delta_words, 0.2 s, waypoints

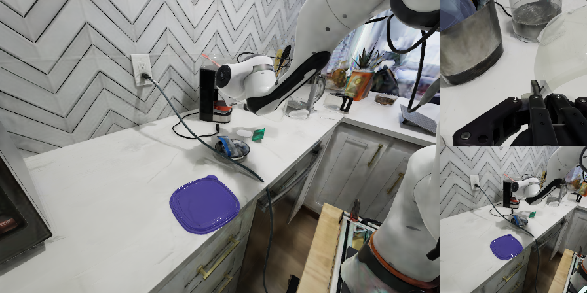R 212 273 831, 58 43 69, 70 17 -69, 6. Camera 408, 3 53 85, 100 -6 0

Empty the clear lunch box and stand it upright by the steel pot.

R right 16 up 11 away 12 tipnear 2 cw 5 tipleft 13 close 6
